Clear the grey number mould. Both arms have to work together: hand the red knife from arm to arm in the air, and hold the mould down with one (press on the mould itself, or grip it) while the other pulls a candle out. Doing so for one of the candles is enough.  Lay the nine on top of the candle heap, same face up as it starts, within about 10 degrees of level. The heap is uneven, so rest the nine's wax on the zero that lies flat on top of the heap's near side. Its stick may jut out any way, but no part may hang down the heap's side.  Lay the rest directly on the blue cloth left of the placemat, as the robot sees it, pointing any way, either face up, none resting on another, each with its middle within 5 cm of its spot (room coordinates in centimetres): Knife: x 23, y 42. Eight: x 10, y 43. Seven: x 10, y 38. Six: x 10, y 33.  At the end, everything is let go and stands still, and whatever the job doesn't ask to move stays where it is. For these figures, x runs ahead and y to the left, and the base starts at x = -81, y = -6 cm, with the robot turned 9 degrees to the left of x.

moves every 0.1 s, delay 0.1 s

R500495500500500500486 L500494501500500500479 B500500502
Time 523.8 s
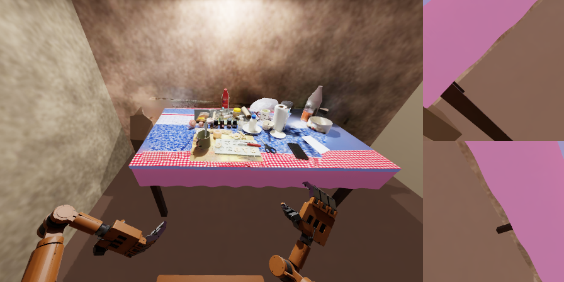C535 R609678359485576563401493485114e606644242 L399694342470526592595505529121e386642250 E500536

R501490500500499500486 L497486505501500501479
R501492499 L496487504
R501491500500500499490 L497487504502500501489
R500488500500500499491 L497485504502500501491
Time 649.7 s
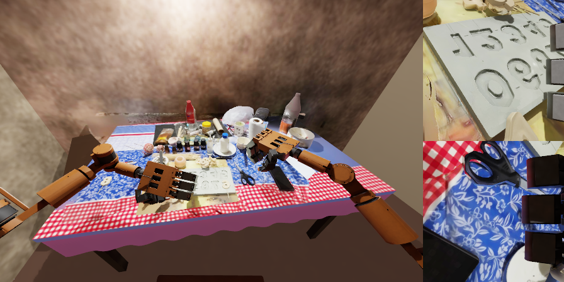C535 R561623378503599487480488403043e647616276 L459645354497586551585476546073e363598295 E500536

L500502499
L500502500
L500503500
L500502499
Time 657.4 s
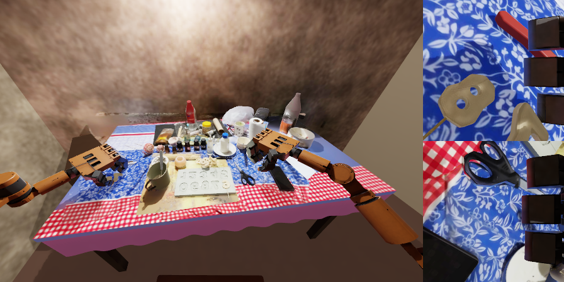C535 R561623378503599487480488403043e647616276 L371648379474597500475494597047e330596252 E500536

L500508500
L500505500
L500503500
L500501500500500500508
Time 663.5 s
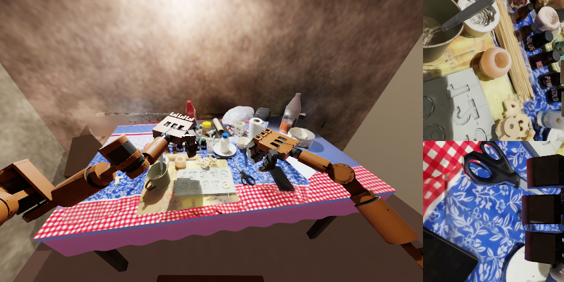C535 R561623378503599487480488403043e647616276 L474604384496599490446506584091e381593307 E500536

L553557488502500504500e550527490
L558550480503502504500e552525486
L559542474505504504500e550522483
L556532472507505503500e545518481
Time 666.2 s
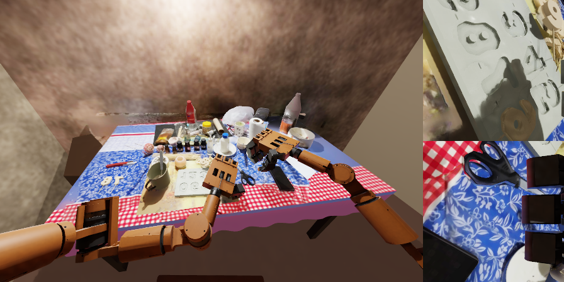C535 R561623378503599487480488403043e647616276 L519644363487599506452489587091e421614291 E500536

L500503500
L500503500
L500502500
L500501500
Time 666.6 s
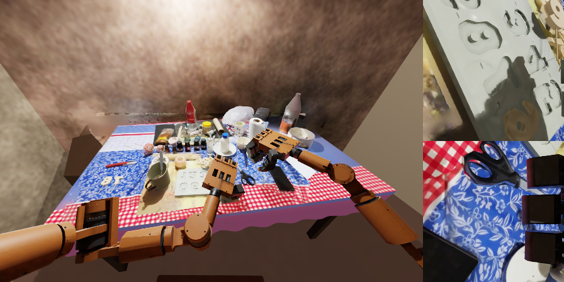C535 R561623378503599487480488403043e647616276 L519646363487599506451489587091e421615290 E500536

L500502500
L500502500
L500502500
L500502500e500505495
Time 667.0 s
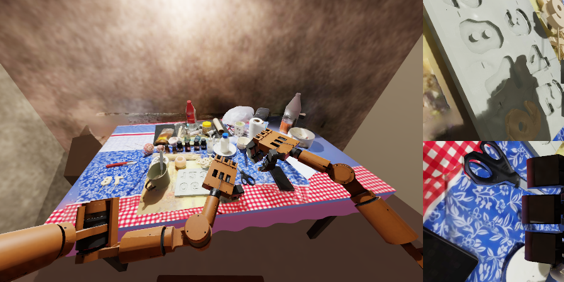C535 R561623378503599487480488403043e647616276 L519646363487599506451489587091e421615290 E500536

L500503499e500505494
L500503499
hold
L501501500
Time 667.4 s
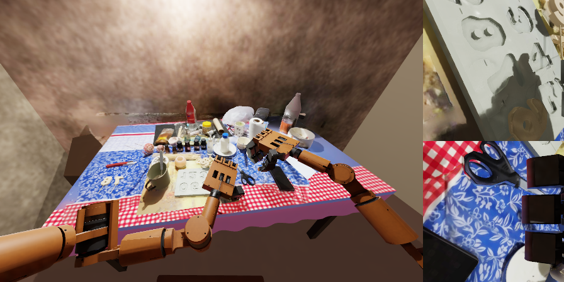C535 R561623378503599487480488403043e647616276 L519647363487599506452489587091e421616289 E500536

L501502500
hold
hold
hold
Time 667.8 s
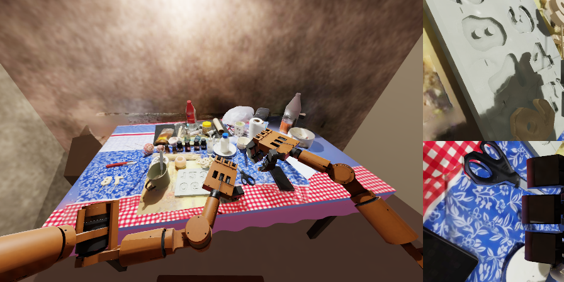C535 R561623378503599487480488403043e647616276 L519648363487599506451489587091e421616288 E500536

hold
L500501500
L500502500
L502501501
L504500501
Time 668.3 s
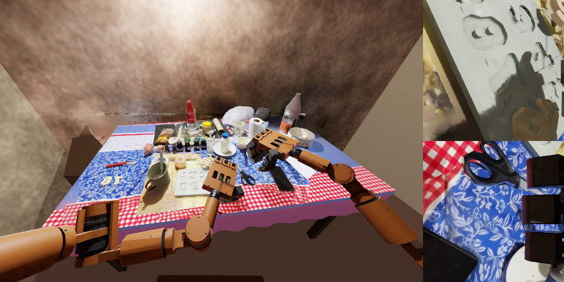C535 R561623378503599487480488403043e647616276 L519648363487599506451489587091e422616288 E500536

L505499501
L504499501
L504499501
L505499501
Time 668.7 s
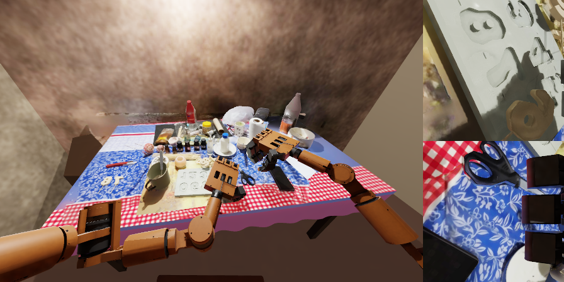C535 R561623378503599487480488403043e647616276 L521648363487599506452489587091e423616288 E500536

L503499500
L500499500
L499499500
L499498500e500504496
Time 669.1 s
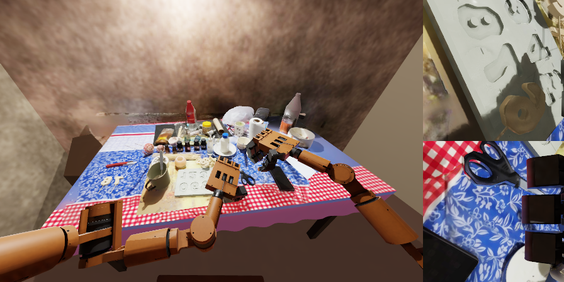C535 R561623378503599487480488403043e647616276 L522648363487599506452489587091e424616288 E500536

L499493500e500503497
L500488500
L501487500
L500487500
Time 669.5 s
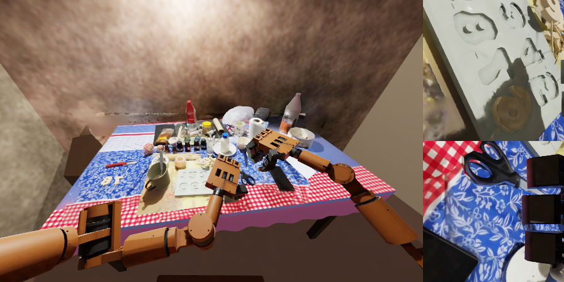C535 R561623378503599487480488403043e647616276 L522644363487599506452489587091e424616287 E500536

L500492500
hold
hold
hold
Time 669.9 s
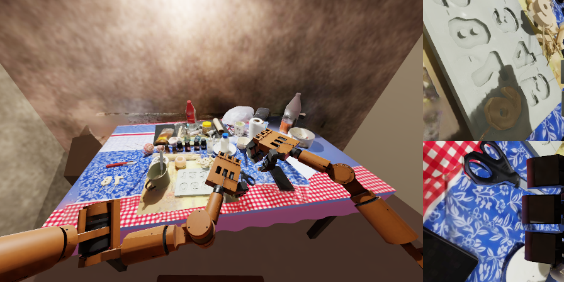C535 R561623378503599487480488403043e647616276 L522641363487599506452489587091e423615289 E500536

hold
L495502504498501502483
L490503508496502503483
L490503509496502502500
L490503509496502502500
L491502507496502502500
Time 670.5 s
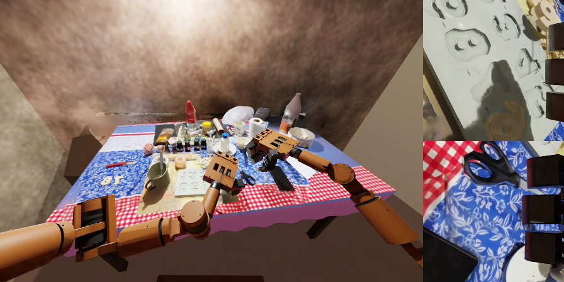C535 R561623378503599487480488403043e647616276 L518643366484599501454491588073e420614291 E500536

L493505505
L494508505
L495506504
L497507502
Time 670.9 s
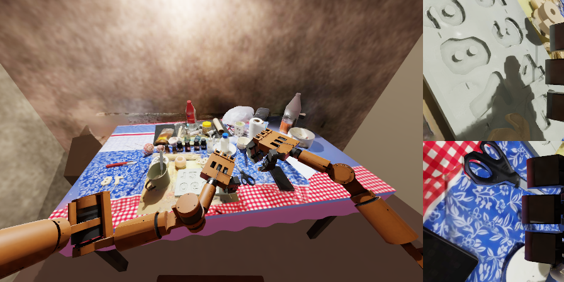C535 R561623378503599487480488403043e647616276 L515644369483598499455493589073e417613293 E500536

L500508500
L500507499
L500506500
L501506500
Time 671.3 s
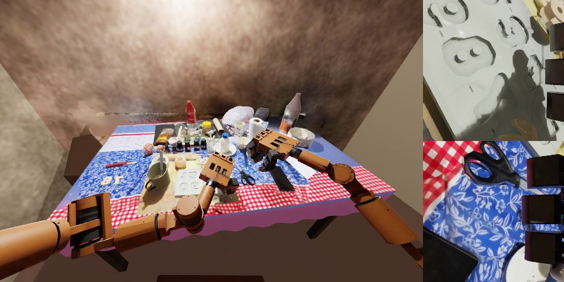C535 R561623378503599487480488403043e647616276 L514647369482598499455493589073e416614293 E500536

L501503500
L501501501
L501502501500500500493
L502502501500500500493
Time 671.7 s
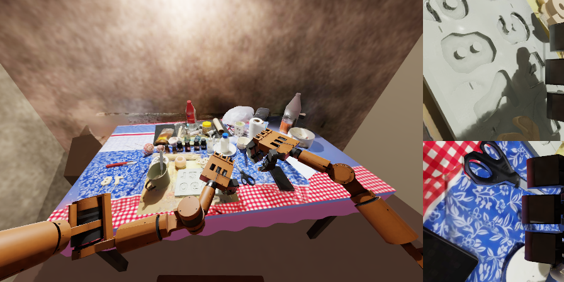C535 R561623378503599487480488403043e647616276 L515648370483599499455493589069e417614292 E500536

L501502501500500500495
L500502501500500500493
L500501500500500500495
L499501499500499500494
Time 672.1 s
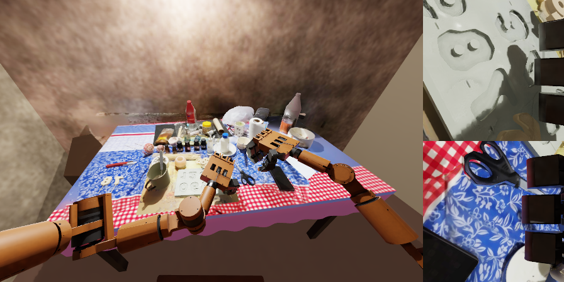C535 R561623378503599487480488403043e647616276 L516649370483599499455493589055e417614292 E500536

L499501500500499500496
L500500500500500500494
hold
hold
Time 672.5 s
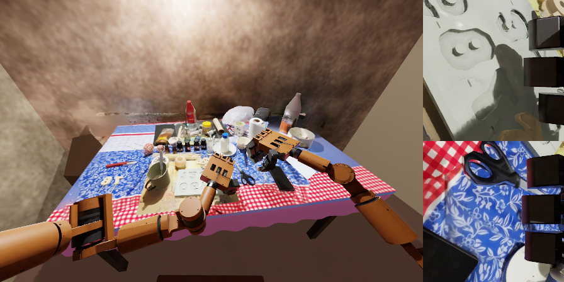C535 R561623378503599487480488403043e647616276 L516649370483599499455493589046e418614292 E500536

L499499500
L499497501
L500494501
L500491500
